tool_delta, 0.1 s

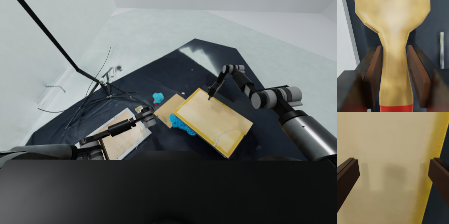R 376 796 623, 0 100 0, 64 0 77, 58. L -204 869 467, -22 91 34, 84 0 55, 20. Base. Camera 929, 0 86 51, 100 0 0

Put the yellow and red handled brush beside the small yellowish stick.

R500500500500500500499 L499501502500500500480 B500500500
